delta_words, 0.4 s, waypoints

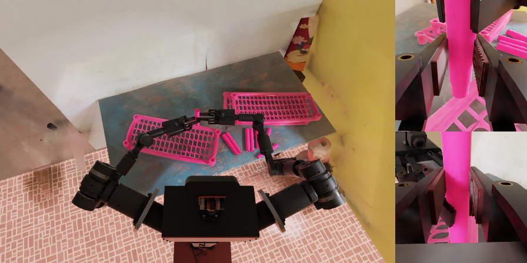R 10 1176 734, -99 9 8, 8 0 100, 22. L 0 1210 734, 84 25 48, 50 0 -87, 22. Camera 1408, 0 88 47, 100 0 0

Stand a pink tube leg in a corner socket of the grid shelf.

R near 1 tipaway 0 open 33 L right 0 tipaway 0 close 6
